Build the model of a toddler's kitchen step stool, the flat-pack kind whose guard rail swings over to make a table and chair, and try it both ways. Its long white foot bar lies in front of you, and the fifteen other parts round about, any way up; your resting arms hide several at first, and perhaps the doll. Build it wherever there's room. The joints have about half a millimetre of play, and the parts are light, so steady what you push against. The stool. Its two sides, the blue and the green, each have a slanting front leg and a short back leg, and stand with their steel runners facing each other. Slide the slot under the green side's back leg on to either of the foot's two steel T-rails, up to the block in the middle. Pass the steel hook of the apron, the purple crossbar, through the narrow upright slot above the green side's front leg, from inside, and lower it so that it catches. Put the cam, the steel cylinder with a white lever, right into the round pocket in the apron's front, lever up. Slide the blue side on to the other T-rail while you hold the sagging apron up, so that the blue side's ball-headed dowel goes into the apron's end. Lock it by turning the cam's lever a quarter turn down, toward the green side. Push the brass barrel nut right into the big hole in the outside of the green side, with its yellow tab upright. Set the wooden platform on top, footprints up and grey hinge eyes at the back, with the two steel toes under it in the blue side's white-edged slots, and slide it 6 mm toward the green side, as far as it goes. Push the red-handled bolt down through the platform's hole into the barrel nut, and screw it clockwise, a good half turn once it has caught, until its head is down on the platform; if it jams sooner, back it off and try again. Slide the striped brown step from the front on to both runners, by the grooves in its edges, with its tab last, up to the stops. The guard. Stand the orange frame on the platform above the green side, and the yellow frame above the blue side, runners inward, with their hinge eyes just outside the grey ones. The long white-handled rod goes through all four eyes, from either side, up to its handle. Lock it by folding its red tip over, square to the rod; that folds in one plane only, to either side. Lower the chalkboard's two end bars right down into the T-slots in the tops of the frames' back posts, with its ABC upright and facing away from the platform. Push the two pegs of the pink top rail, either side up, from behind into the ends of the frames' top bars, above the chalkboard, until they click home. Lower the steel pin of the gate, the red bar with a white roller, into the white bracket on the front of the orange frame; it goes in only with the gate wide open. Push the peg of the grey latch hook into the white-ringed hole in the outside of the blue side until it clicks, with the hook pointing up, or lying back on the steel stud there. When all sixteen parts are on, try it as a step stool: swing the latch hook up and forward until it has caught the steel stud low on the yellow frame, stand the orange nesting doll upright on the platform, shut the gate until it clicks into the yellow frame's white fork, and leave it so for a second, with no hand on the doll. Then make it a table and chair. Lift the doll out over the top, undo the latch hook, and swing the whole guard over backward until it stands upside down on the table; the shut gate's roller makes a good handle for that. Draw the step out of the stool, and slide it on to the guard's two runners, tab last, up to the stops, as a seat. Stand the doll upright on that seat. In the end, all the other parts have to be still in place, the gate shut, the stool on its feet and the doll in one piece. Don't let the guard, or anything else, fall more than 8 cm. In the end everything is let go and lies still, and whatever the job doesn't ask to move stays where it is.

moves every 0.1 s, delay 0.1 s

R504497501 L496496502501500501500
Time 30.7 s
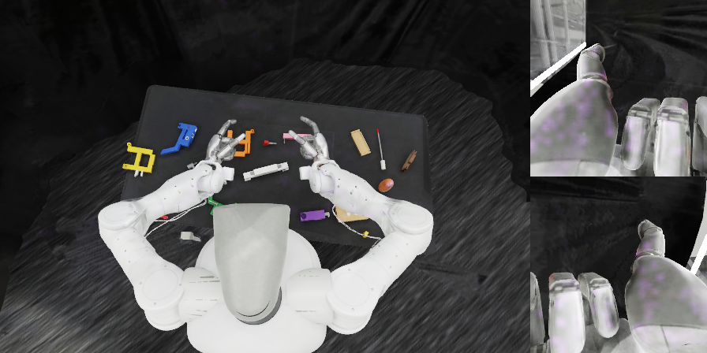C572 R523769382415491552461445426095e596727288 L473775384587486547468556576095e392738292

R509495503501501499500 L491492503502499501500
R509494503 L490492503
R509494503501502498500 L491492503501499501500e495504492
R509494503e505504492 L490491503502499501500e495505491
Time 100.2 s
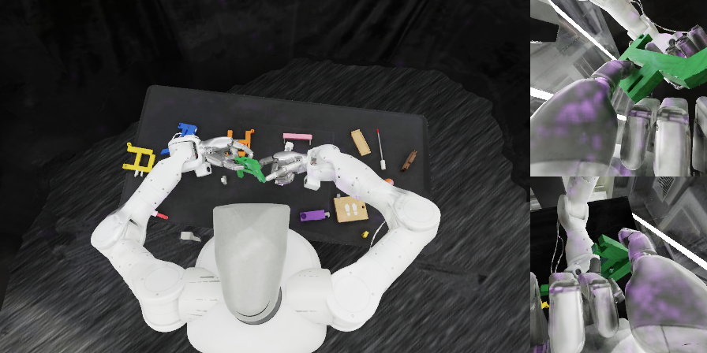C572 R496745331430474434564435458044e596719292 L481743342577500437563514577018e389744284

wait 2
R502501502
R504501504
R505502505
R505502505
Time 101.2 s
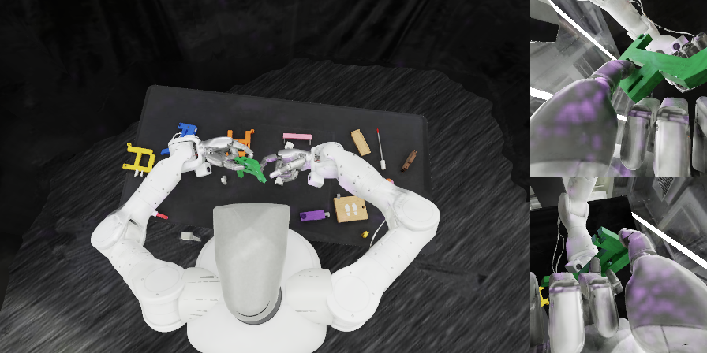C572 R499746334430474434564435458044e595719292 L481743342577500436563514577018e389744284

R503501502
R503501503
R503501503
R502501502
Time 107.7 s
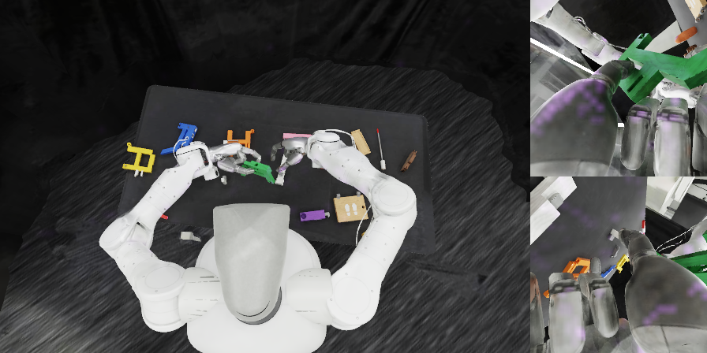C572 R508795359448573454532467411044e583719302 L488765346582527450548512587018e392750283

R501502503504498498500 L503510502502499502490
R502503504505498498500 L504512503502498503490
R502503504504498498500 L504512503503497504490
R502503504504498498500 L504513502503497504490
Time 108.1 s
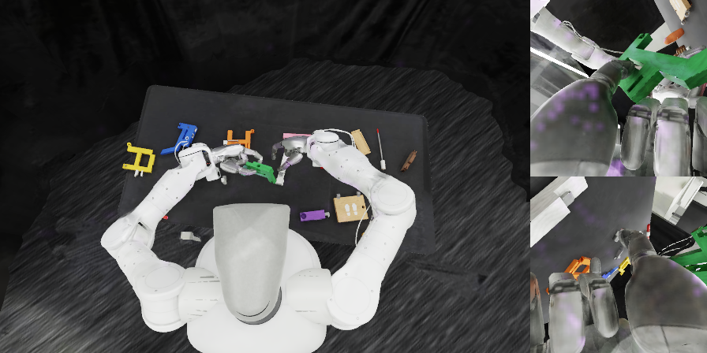C572 R509796360452577457533471410044e583719302 L490770348582533454545511589018e393751283

R502503505504498498500 L504513502502498503490
R502503504504498498500 L504513503502498503490
R501503504505498498500 L504513503503497504490
R501502503503499499500 L503510502502498503490
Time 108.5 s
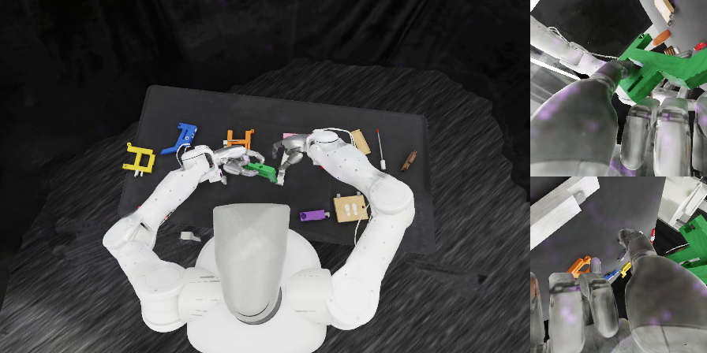C572 R510797362456581461534475410044e582718303 L491775349582539458541510591018e394752283

R501502503503498499500 L503510502502499503490
R502503504504498498500 L504512503503498503490
R501503504504498498500 L504513503503497503490
R502502504504498498500 L504514502502497504490
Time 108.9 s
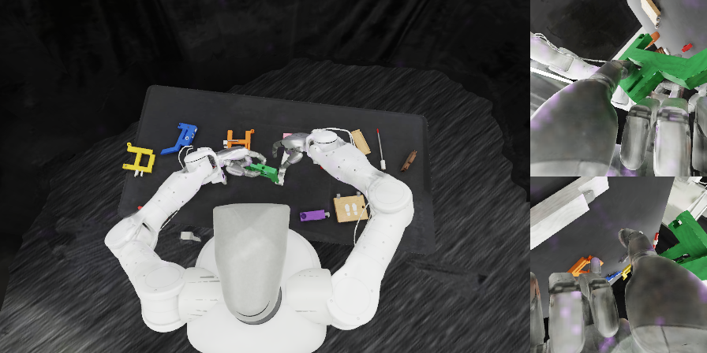C572 R511798363459583464536479409044e581718303 L493780350581544462538508592018e395753283

R502502504504497498500 L504513503502498504490
R502502504504497498500 L505513503503498504490
R501502504505498498500 L504513503503497504490
R501502503504498498500 L503510501502498502490
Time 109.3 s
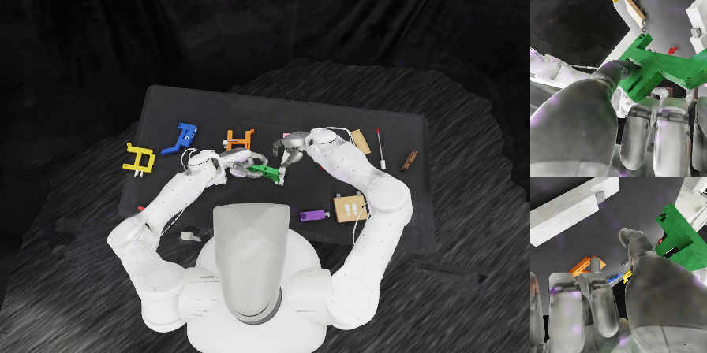C572 R511799365463587467539483410044e580718304 L494786351580551467534507594018e396754283

R501502503503498498500 L503510502502498502490
R501502504504497498500 L504512503503498503490
R502502504504497498500 L504513502503498504490
R502502504504497498500 L504513502502498504490
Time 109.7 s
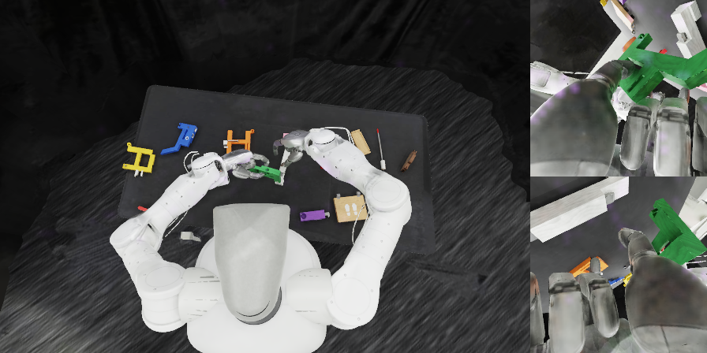C572 R512800367467590471542486410044e579718305 L496791352578555472531504595018e398755283

R502502504505497498500 L504513503502497504490
R502502504505497498500 L504513503503497504490
R501502504504498499500 L504511502503498503490
R502502507507495497500 L504511502502498503490
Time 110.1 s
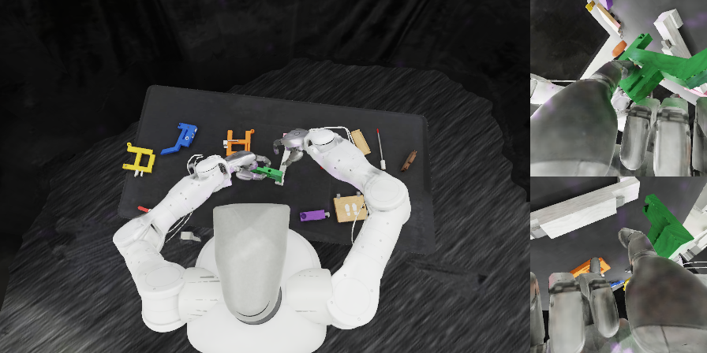C572 R513801368470592475545491411044e579717305 L498796353576561477527502596018e399756283

R504504509510492495500 L504513502502498503490
R503503507508493496500 L503510502502498502490
R503503508509492495500 L501504501
R504503510511490494500
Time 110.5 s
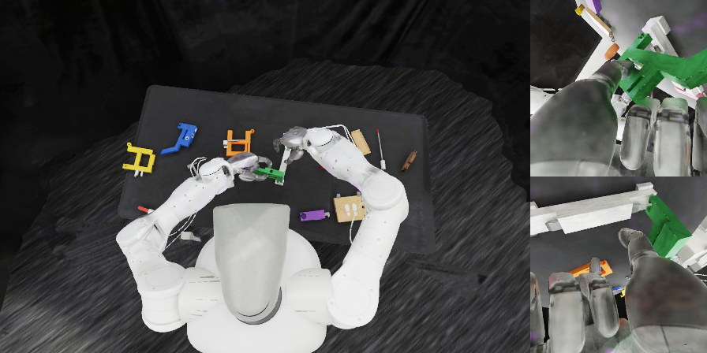C572 R515803371479596484553498415044e577717306 L499800353575564480525501597018e401757283

R502501506507493497500
R502501506507493497500
R503502508510491495500
R501501506507493496500
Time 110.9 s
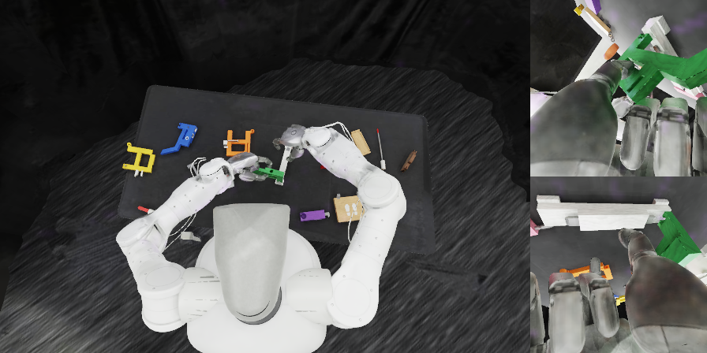C572 R516804375487599495563505423044e575716307 L499800353575564481525501597018e401757283

R502501506507492496500
R503501507508490495500
R502501505507492496500
R501501505506492496500
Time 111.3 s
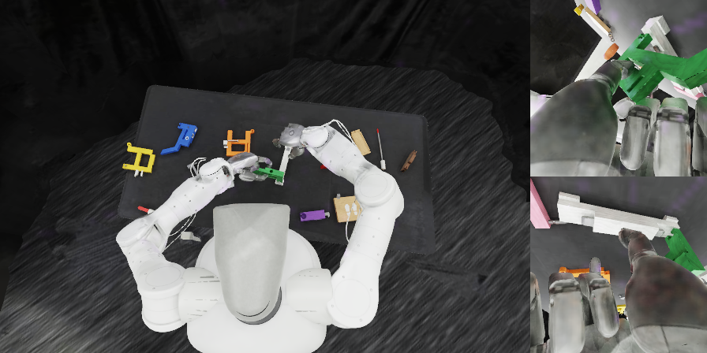C572 R517804377494600504573508432044e572715308 L499800353575564481525500597018e401757283

R502501506507491495500
R502500505507491496500
R501500503504495498500
R501500502503495497500
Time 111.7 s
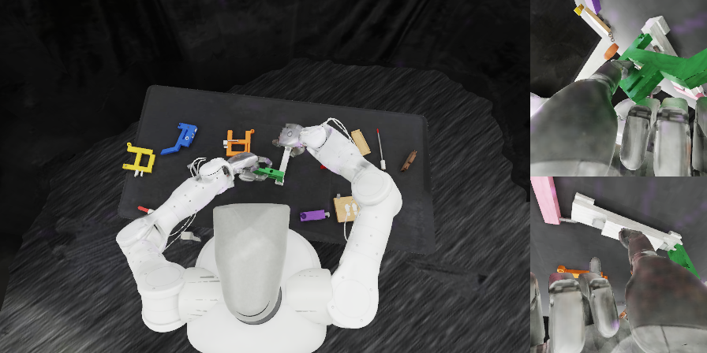C572 R518805379499599513581509442044e570714309 L499800353575564481525500597018e401757283

R502500503504493496500
R502500504505493497500
R501500503505493497500
R501500503504493496500e492493503
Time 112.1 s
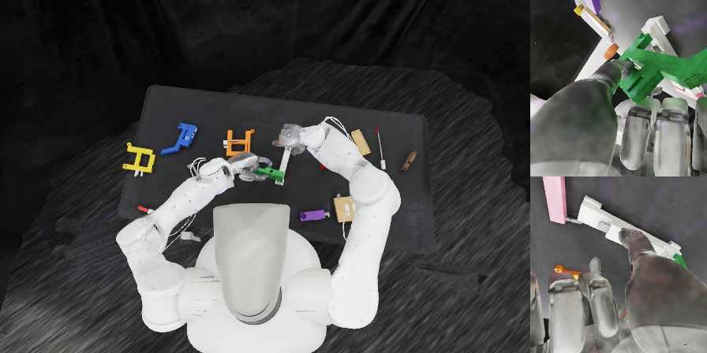C572 R519805380502598519586508450044e569714310 L499800353575564481525500597018e401757283

R501500504504493496500e491493504
R501500503504493497500
R502500503504493497500
R502500502503495497500
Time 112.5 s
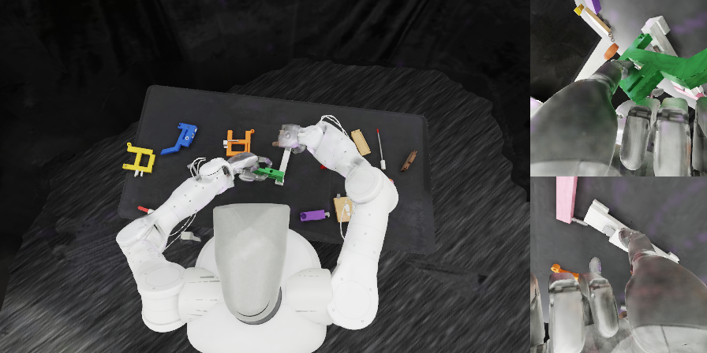C572 R519805382505597525591506459044e566712311 L499800353575564481525500597018e401757283

R501500502503495497500
R501500502504494497500
R502499503504493496500
R502499502503494497500e492495502
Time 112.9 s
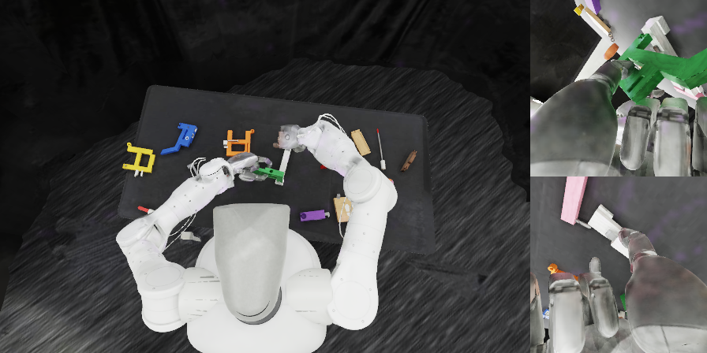C572 R520805383508595530594503467044e565711312 L499800353575564481525500597018e401757283

R501500501502495498500e492495502
R501500502502496498500
hold
hold
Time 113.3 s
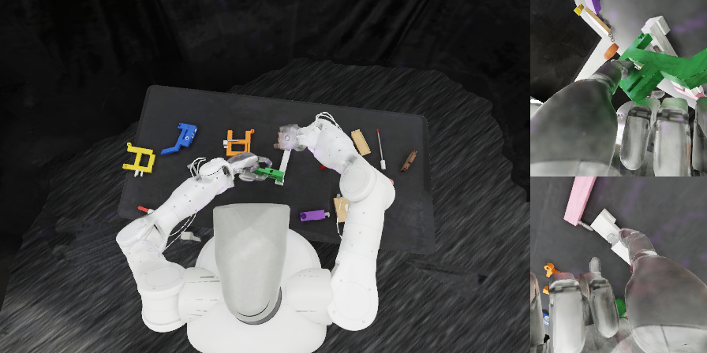C572 R521805383509594533596501473044e563710312 L499800353575564481525500597018e401757283

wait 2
R500504498
R500508496
R499506497
R499505498
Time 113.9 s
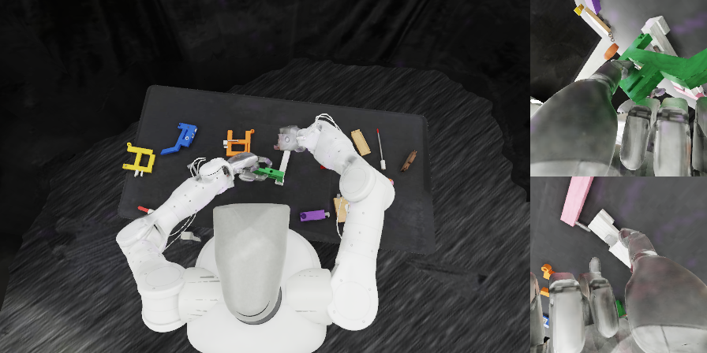C572 R521806383509594534597500474044e563711312 L499801353575564481525500597018e401757283

R499507497
R499508496
R499507497
R500506497
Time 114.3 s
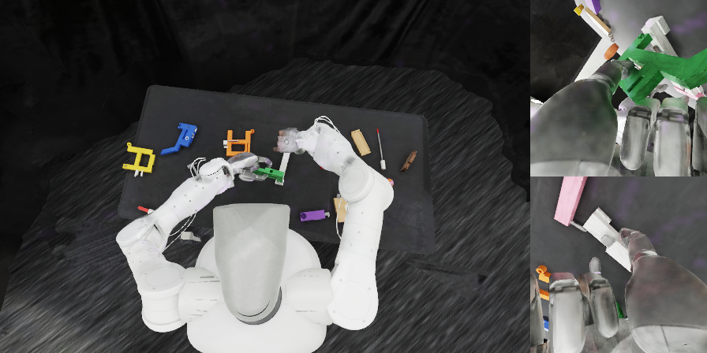C572 R520809381509594534596500474044e562712312 L499801353575564481525500597018e401757283

R500505498e495499501
R499505498e494499501
R499502499
R500502499
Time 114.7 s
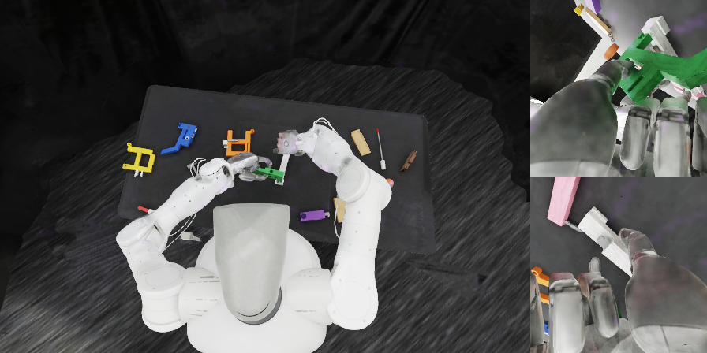C572 R520811380509594534597500474044e561712313 L499801353575564481525500597018e401757283

R500503499
R500504498
R499504498
R499504498
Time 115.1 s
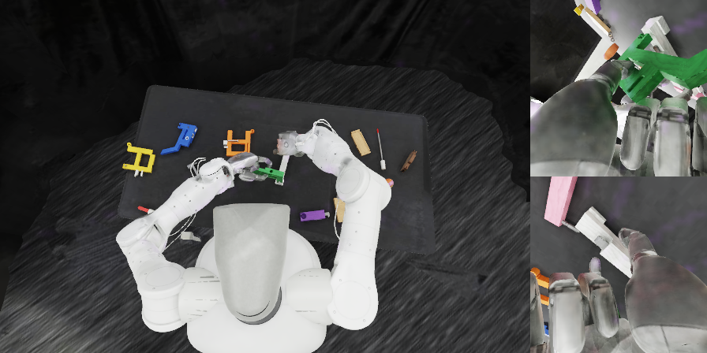C572 R520812380509594534596500474044e561712313 L499801353575564481525500597018e401757283

R499503499
R500503499
R500503499
R499503498500500500491
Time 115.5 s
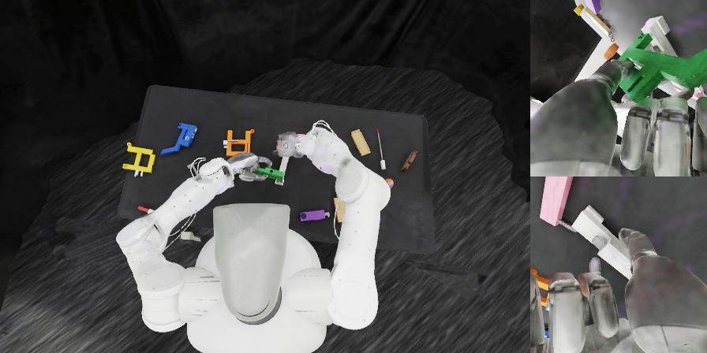C572 R520813379509594534597500474044e561713313 L499801353575564481525500597018e401757283

R499503498500500500491
R499503498500500500488
R499503499500500500493
R499502499500500500495
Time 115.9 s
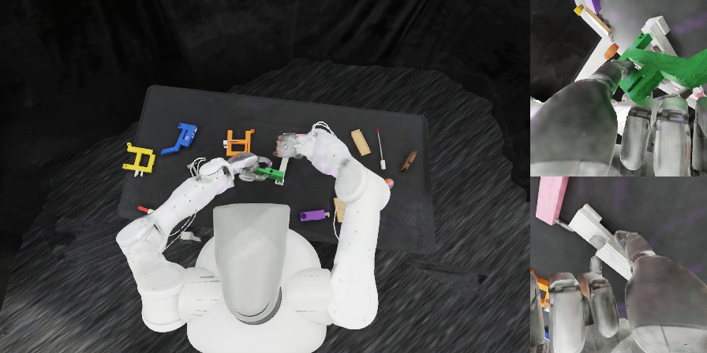C572 R519814379509594534597500474031e561713313 L499801353575564481525500597018e401757283

hold
R500501500500500500473e495497501
R500500500500500500475e495497501
R499500500500500500481
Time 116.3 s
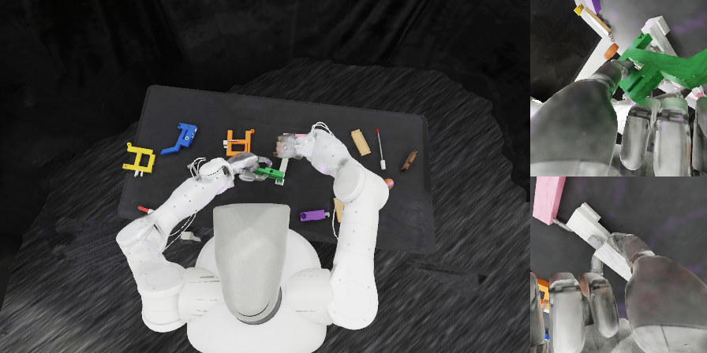C572 R519815378509594533597500474022e560713313 L499801353575564481525500597018e401757283

R500500500500500500481
R500500500500500500481
hold
hold
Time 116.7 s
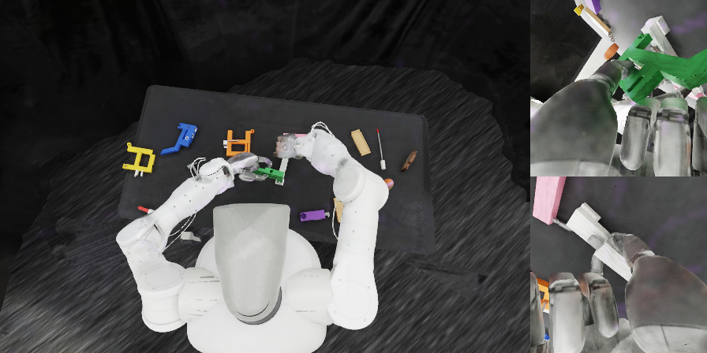C572 R519815378509594533597500474022e559713313 L499801353575564481525500597018e401757283

hold
hold
L501501501
L501502503
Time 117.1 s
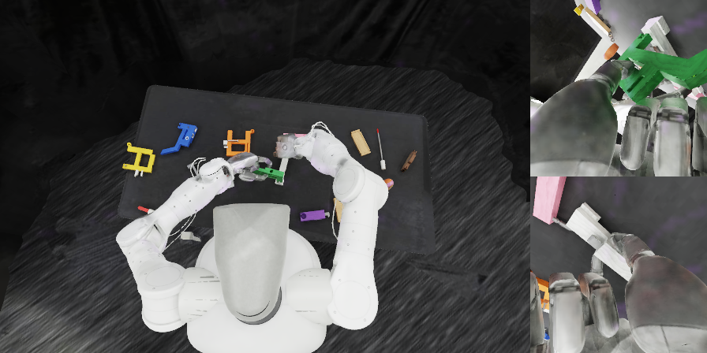C572 R519815378509594534597500474022e559713313 L499801354575564481525501597018e401757283

L501501503
L501500502
L501501502
L501501503
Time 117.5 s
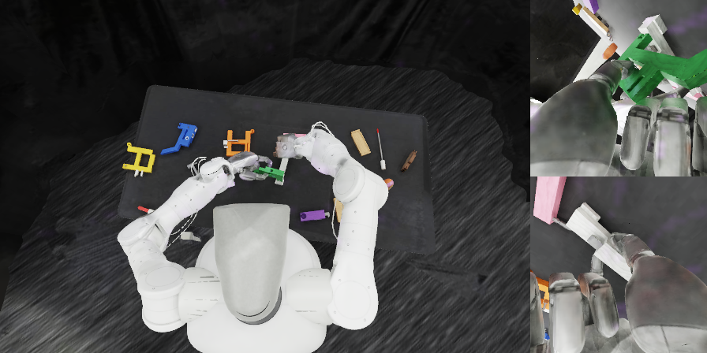C572 R519815379509594534597500474022e559713313 L499801355575564481524501597018e402758284

L501501503
hold
hold
hold
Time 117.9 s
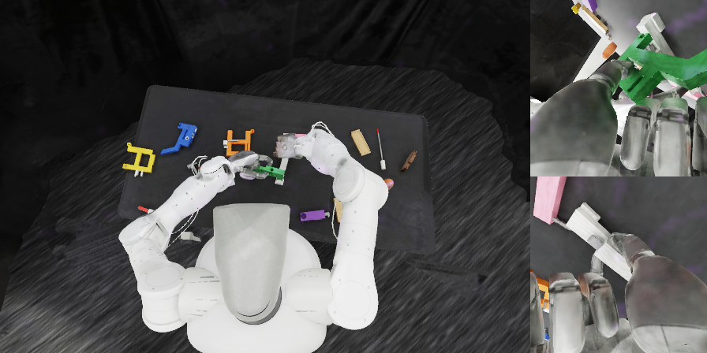C572 R519815379509594534597500474022e559713313 L499801356575564481525500597018e402758285

hold
L500501500
L499501501500499499490
L500501502
L500501503
L500501503
L500501503
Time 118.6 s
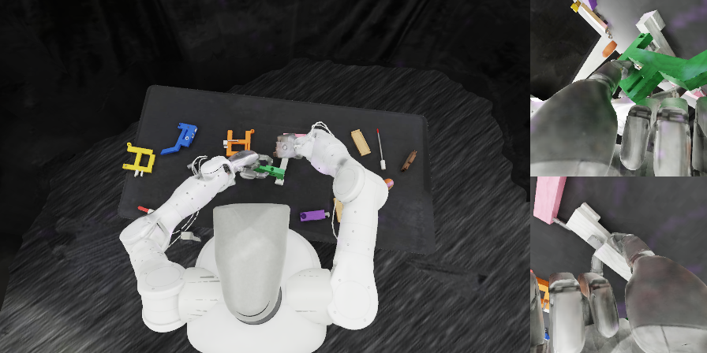C572 R519815379509594534597500474022e559713313 L500801356576563481524500597018e403758285

L500501504
L499501503
L499501502
L500501502
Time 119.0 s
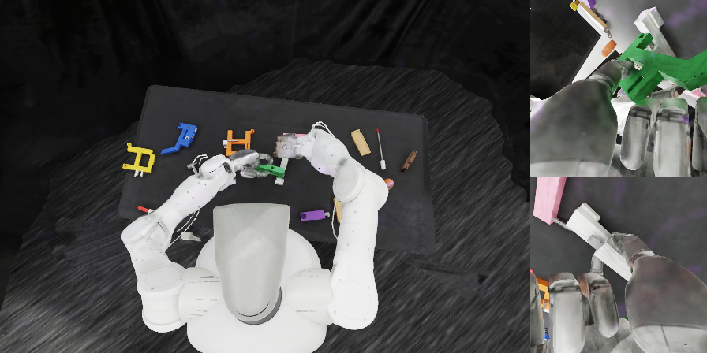C572 R519815379509594534597500474022e559713313 L500801357576563481524500597018e404758285

hold
hold
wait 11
L499501502
L500501504
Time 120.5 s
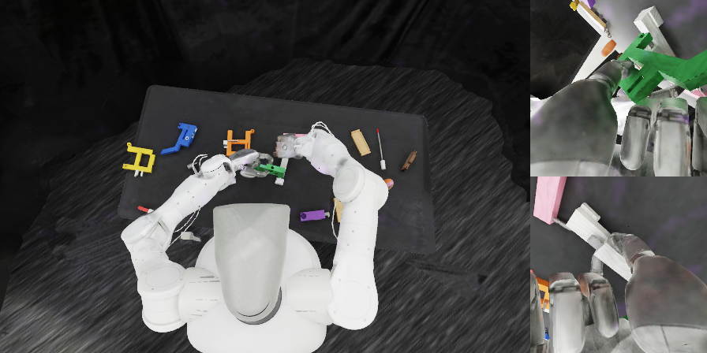C572 R519815379509594534597500474022e559713313 L500801358576563481524500597018e404758286

L500501503
L500501503
L500501504
L500501505
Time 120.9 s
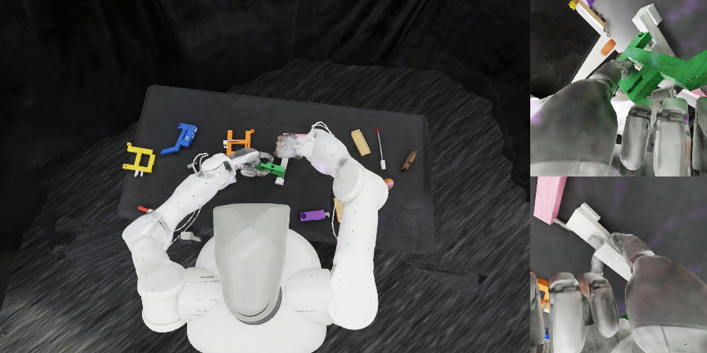C572 R519815379509594534597500474022e559713313 L500802359576563481524500597018e405758286

L500501504
L500501502
L500501502500499500490
L500501503
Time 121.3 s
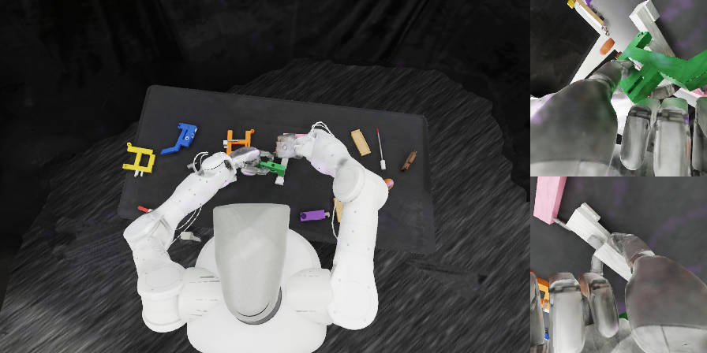C572 R519815379509594534597500474022e559713313 L501802360576563482524500597018e406758287

L500501503
hold
hold
hold
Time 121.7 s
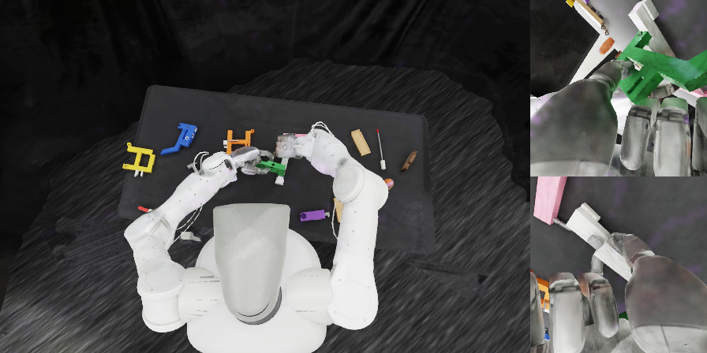C572 R519815379509594534597500474022e559713313 L501802360576563482524500597018e406758287

L499500501502499499490
L499500501503498499490
L499501502503498499490
L499501502503498499490
hold
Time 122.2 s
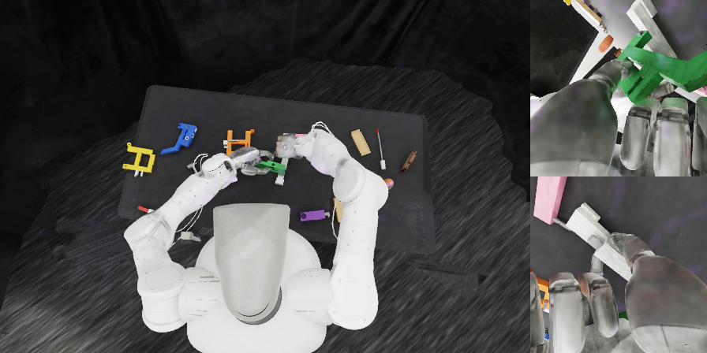C572 R519815379509594534597500474022e559713313 L501802361577562485522496597018e406759286

hold
hold
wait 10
L499500501500500501514
L499500501500500501509
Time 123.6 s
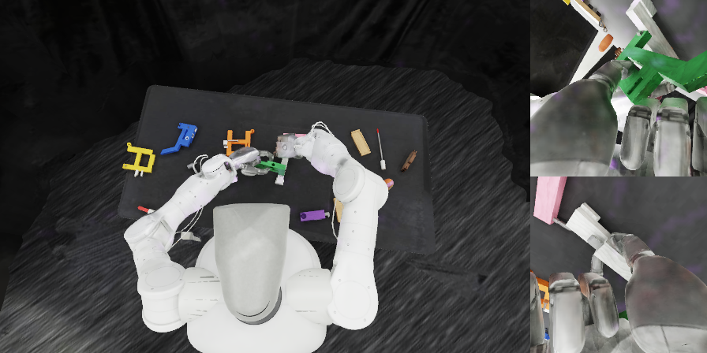C572 R519815379509594534597500474022e559713313 L501802361577562486522495598018e406759286

L499501501500499500506
hold
hold
hold
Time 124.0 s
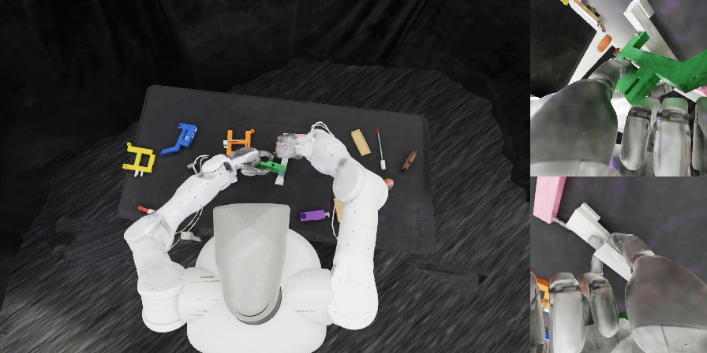C572 R519815378509594534597500474022e559713313 L500802361577562487521495598022e406759286

L499499500500500500519
L497500500500500500519
L496501500500500500510
L496500500
